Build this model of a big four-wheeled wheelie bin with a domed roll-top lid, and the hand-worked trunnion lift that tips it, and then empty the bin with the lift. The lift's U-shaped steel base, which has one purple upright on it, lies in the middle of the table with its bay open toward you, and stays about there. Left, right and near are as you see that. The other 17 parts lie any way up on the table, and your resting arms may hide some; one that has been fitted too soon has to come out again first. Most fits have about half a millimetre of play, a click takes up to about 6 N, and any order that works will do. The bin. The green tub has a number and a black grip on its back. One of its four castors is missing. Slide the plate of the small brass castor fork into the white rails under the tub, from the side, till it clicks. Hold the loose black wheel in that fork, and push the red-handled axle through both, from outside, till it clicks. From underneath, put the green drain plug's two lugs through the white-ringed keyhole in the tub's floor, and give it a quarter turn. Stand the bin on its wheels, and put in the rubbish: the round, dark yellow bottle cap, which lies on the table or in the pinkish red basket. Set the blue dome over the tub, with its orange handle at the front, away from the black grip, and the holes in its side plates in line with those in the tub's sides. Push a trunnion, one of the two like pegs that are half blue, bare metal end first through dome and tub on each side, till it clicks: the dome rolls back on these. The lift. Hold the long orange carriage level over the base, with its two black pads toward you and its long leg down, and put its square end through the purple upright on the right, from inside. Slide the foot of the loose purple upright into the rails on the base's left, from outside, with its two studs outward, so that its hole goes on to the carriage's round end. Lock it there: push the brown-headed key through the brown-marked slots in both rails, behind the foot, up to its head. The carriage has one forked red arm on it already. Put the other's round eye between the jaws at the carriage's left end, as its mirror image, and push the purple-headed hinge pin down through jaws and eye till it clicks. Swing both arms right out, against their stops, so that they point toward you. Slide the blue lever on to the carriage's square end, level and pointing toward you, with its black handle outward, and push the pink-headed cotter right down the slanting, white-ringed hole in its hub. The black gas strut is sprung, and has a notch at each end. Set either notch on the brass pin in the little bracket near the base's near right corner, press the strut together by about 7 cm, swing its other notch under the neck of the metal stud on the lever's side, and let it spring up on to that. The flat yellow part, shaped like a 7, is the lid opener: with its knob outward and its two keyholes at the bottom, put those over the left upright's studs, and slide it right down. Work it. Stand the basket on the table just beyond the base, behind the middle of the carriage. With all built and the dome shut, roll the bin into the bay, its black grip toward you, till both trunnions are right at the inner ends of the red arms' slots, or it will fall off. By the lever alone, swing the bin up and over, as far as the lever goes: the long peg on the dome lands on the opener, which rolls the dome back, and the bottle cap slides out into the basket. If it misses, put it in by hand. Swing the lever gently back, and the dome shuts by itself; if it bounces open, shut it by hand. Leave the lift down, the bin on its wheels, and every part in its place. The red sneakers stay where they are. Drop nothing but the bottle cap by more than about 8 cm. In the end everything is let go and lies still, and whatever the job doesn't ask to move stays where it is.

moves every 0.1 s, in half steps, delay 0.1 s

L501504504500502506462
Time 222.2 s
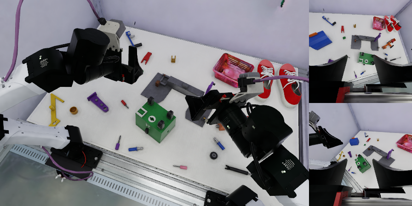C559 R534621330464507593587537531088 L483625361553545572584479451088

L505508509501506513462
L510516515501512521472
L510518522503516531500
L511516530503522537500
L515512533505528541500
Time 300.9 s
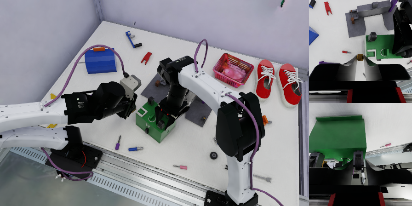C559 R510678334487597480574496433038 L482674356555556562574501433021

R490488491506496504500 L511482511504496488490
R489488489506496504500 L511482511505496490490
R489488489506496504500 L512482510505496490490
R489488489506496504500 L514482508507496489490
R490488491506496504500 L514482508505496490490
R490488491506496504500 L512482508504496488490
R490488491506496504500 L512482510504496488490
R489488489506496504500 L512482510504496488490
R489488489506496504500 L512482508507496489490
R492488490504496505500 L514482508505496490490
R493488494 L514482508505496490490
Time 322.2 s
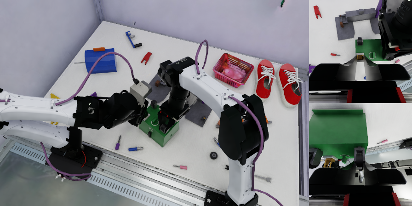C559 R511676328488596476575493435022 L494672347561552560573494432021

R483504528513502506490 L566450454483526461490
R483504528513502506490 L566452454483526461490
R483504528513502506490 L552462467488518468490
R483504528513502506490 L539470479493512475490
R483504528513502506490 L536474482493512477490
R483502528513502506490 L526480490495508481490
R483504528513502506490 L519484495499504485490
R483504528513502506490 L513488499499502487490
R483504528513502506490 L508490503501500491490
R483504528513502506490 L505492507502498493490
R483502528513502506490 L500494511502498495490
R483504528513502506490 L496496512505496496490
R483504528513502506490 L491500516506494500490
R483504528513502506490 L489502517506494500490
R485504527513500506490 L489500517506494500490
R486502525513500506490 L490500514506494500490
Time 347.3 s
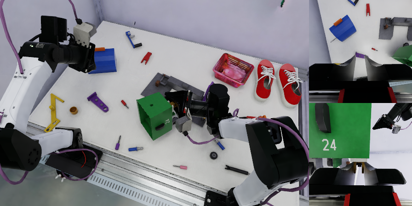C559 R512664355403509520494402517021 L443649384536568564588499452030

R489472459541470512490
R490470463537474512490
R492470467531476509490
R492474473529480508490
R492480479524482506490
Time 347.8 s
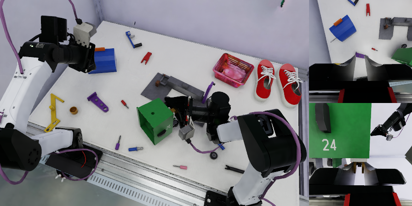C559 R512666351401504514497400507021 L443649384536568564588499452030

R491486482520484507490
R492484484519484506490
R492484486517486506490
R494482483517486506490
R492480486517486506490
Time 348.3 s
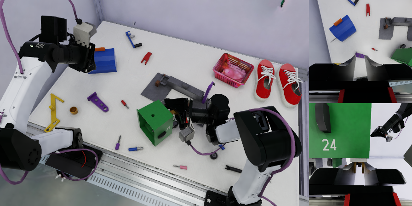C559 R512668351401503513497400505021 L443649384536568564588499452030

R492480486515486505490
R492478486515486505490
R492474486515486505490
R494474485515486505490
R492476486515486505490
R492476486515486505490
R494476485515486505490
R494476485515486505490
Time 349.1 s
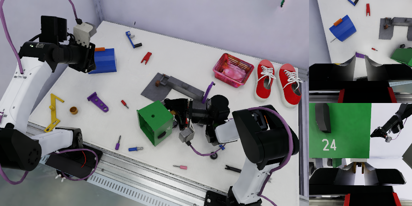C559 R512668351401503513498400504021 L443649384536568564588499452030

R492476486514488503490
R492478486512488504490
R493478488512488504490
R493476488512488504490
R493476488514488503490
R493480488514488503490
R493482488514488503490
R493488488515488505490
R493494488515488505490
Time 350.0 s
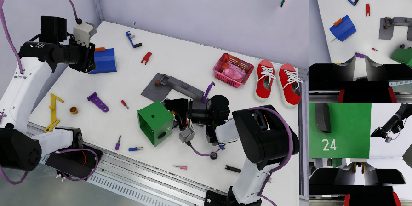C559 R512668350401503513498400504021 L443649384536568564588499452030

R493492488515488505490
R493492488515488505490
R493488488515488505490
R493488488517488504490
R493494488515488505490
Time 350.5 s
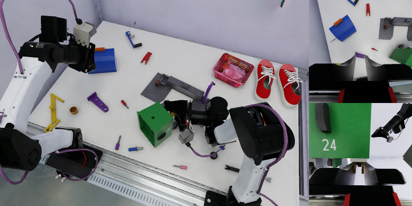C559 R512672351401503513498400505021 L443649384536568564588499452030

R493494488515488505490
R493494488517488504490
R493496488512488504490
R495498487510488503490
R495502487508490503490
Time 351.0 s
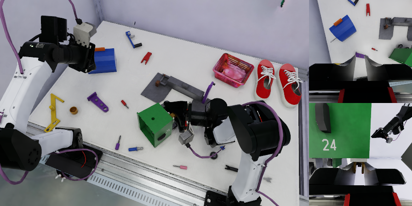C559 R511672350401502512498400501021 L443649384536568564588499452030

R496504489508490503490
R496506489505490502490
R494508489505490502490
R494510489503490501490
R495510491503490501490
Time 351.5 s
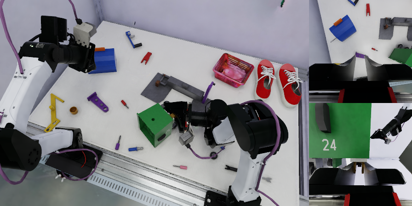C559 R511672350401501511499400499021 L443649384536568564588499452030

R495512491501492502490
R495512491503492501490
R495512491503492501490
R494510489502490499490
R494510489502490499490
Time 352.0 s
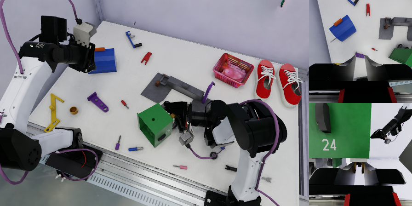C559 R511672350401500511500400499021 L443649384536568564588499452030

R494510489502490499490
R494510489502490499490
R495510491502490499490
R494512489502492499490
R495510491502492499490
R495510491502492499490
R494510489502490499490
R494512489502490499490
R494512489502490499490
R494510489502490499490
R494510489502490499490
R494510489502490499490
R495510491502492499490
R495510491502492499490
R495510491502492499490
R495510491502492499490
R495510491502492499490
R495510491502492499490
R500500500500500500490
R500500500
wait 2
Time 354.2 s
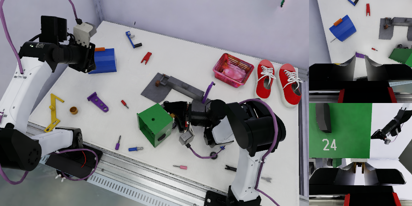C559 R511672350400500510500400498021 L443649384536568564588499452030

R503500501500502500514
R503500501500502500514
R503500501500502500513
hold
hold
R501502502494502500500
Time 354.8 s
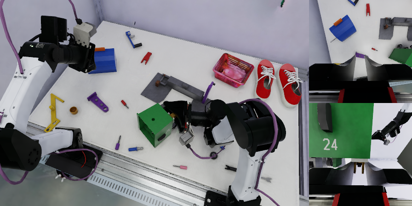C559 R511672350400500510500400496034 L443649384536568564588499452030

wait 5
R518502497
R536502495
R559502499492502501525
R576498503491506499525
R555496515482512498518
R531496525473516497500
